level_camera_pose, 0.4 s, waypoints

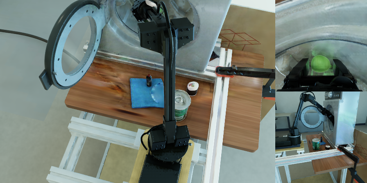R 59 735 699, 27 87 41, -86 2 51, 46. Camera 861, 1 86 51, 100 -1 0
R515684425527587541414502551046

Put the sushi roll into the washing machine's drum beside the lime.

R513677418534578552414502552045
